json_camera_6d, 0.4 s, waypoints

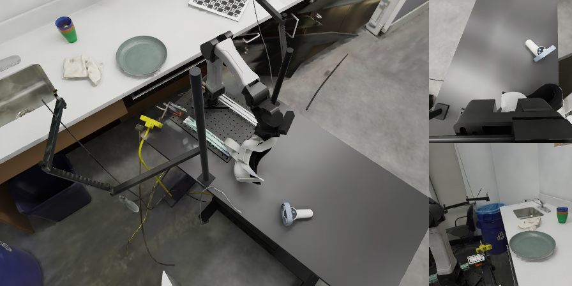R 206 -19 1278, 44 61 66, -44 79 -43, 8. Camera 1208, 2 -45 -89
{"arm": {"position": [0.206, -0.019, 1.278], "rotation": [0.779, 0.099, -0.620, -0.443, 0.786, -0.432], "gripper": 0.008}}

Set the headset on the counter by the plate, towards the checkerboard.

{"arm": {"position": [0.054, -0.144, 1.272], "rotation": [0.543, 0.443, -0.713, -0.817, 0.475, -0.327], "gripper": 0.000}}
